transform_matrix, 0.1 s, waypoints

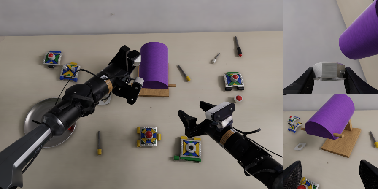R 276 -136 197, 74 54 -41, 46 -84 -29, 79. L 401 43 280, 76 -53 -38, -25 29 -92, 40. Camera 10 -1 872, 43 3 -90, 1 -100 -3
right matrix: 0.502 0.455 0.735 0.276 -0.023 -0.843 0.538 -0.136 0.864 -0.287 -0.413 0.197; gripper: 0.079
left matrix: -0.596 -0.251 0.762 0.401 -0.797 0.294 -0.527 0.043 -0.092 -0.922 -0.376 0.280; gripper: 0.040

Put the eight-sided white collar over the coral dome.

right matrix: 0.500 0.494 0.712 0.261 -0.027 -0.813 0.582 -0.116 0.866 -0.310 -0.393 0.200; gripper: 0.078
left matrix: -0.641 -0.283 0.713 0.366 -0.767 0.263 -0.585 0.026 -0.022 -0.922 -0.386 0.277; gripper: 0.000
